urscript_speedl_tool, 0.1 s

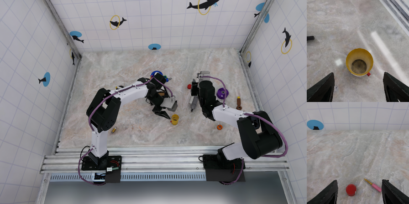R 209 793 572, -2 34 94, 100 1 1, 50. L 54 857 413, 62 71 -33, -46 0 -89, 56. Camera 945, -4 87 49, 100 4 0

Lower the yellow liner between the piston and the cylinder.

speedl(in_tool([0.000, 0.000, 0.000, 0.00, 0.00, 0.00]), a=5) # right
rq_move(117) # right
speedl(in_tool([0.005, 0.014, 0.045, -0.01, 0.01, -0.07]), a=5) # left
rq_move(103) # left
